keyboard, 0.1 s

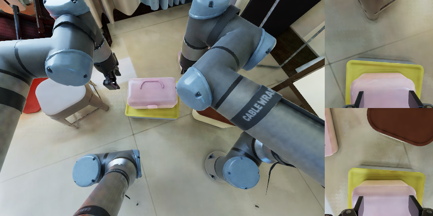R 94 486 293, -2 100 0, 2 0 -100, 63. L -196 488 287, 1 100 0, -2 0 100, 63. Camera 766, 0 95 31, 100 0 0

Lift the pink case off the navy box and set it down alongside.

R> f5 j2 L> f5 l2 x1
